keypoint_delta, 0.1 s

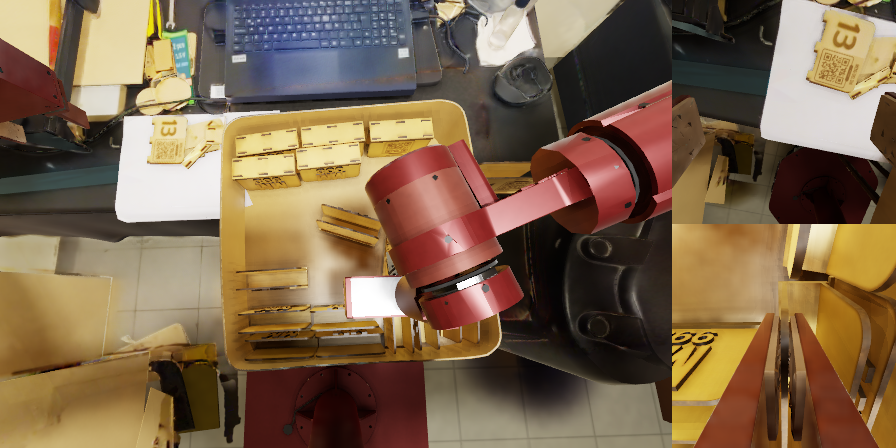R 83 483 -3, 0 100 0, 100 0 4, 2. L -371 378 211, -5 98 20, 96 0 26, 74. Base. Head 0 78. Camera 558, 0 98 21, 100 0 0

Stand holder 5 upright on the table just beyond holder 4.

R499491499505500500496500500 L500500500500500500500500500 B500500500 E500500
